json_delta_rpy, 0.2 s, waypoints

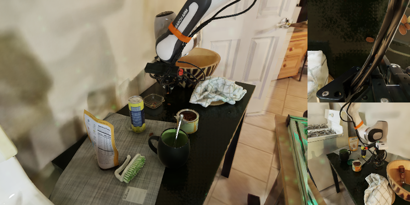R 596 -188 72, 1 -12 -99, 100 1 1, 13. Camera 302 575 540, 37 -75 -55, -91 -41 -5

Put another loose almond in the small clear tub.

{"arm": {"position": {"x": 32.5, "y": 23.0, "z": 10.1}, "rotation": {"roll": 3.1, "pitch": 1.5, "yaw": 11.0}, "grip": 0.00}}
